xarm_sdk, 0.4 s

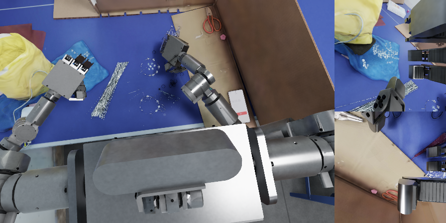R 467 -118 53, 3 -53 -85, -98 -17 7, 104, tips -60 -37 151, -93 -155 147, -69 -176 144, -5 -90 64. L 381 310 169, 21 13 -97, 95 -25 17, 21, tips -57 92 119, -57 117 115, -34 140 123, -11 105 32. Camera 65 -2 910, 17 -2 -99, -12 -99 0
right.set_servo_cartesian([467.2, -118.5, 53.3, 175.5, -31.9, -78.0])
right.set_gripper_position(716)
right.move_thumb(-60.5, -36.6, 150.6)
right.move_index(-92.9, -155.2, 147.2)
right.move_middle(-69.0, -175.6, 144.2)
right.move_ring(-5.4, -90.1, 64.4)
left.set_servo_cartesian([381.4, 309.5, 168.5, 169.8, -10.3, 76.9])
left.set_gripper_position(141)
left.move_thumb(-57.1, 91.9, 118.9)
left.move_index(-57.3, 116.6, 114.6)
left.move_middle(-33.5, 140.1, 122.7)
left.move_ring(-11.4, 105.2, 31.7)

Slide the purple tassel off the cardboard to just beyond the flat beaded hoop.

right.set_servo_cartesian([466.4, -124.4, 54.2, 175.5, -31.8, -75.3])
right.set_gripper_position(719)
right.move_thumb(-59.7, -37.3, 150.2)
right.move_index(-92.8, -155.1, 147.2)
right.move_middle(-68.5, -175.0, 144.2)
right.move_ring(-5.5, -89.9, 63.8)
left.set_servo_cartesian([381.2, 309.4, 168.4, 169.9, -10.3, 76.9])
left.set_gripper_position(153)
left.move_thumb(-57.0, 92.3, 118.3)
left.move_index(-57.3, 116.5, 114.5)
left.move_middle(-33.4, 139.8, 122.7)
left.move_ring(-11.3, 105.1, 32.3)
